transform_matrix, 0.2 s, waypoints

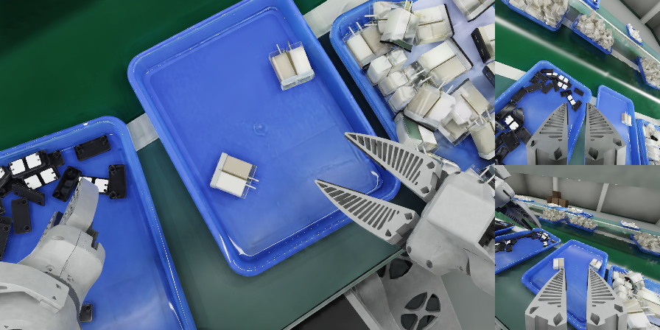R 467 -99 119, 81 28 -51, 41 -90 15, 53. L 592 180 123, 54 -24 -81, 21 -89 41, 44. Camera 416 63 767, 17 -11 -98, -54 -84 0
right matrix: 0.422 0.407 0.810 0.467 0.331 -0.901 0.280 -0.099 0.844 0.150 -0.515 0.119; gripper: 0.053
left matrix: 0.818 0.212 0.535 0.592 0.389 -0.889 -0.242 0.180 0.425 0.406 -0.809 0.123; gripper: 0.044

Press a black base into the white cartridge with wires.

right matrix: 0.425 0.431 0.796 0.475 0.335 -0.892 0.304 -0.087 0.841 0.138 -0.523 0.114
left matrix: 0.849 0.166 0.501 0.604 0.316 -0.920 -0.231 0.174 0.422 0.355 -0.834 0.116; gripper: 0.045
